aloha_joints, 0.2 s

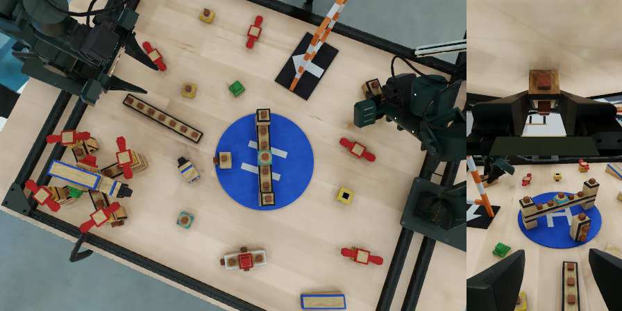R joints 2 26 25 -27 0 0, 2 -223 200, 1 88 -47, 100 -1 0, 48. L joints -45 87 15 28 2 3, -227 254 22, -54 -46 -70, 64 -77 1, 31. Camera 158 31 766, -14 -7 -99, -38 93 -1
[-0.785, 1.524, 0.257, 0.487, 0.043, 0.055, 0.39, 0.031, 0.450, 0.429, -0.476, 0.008, 0.001, 0.60]

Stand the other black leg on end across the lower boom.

[-0.782, 1.524, 0.260, 0.482, 0.047, 0.055, 0.26, 0.031, 0.450, 0.429, -0.476, 0.008, 0.001, 0.62]
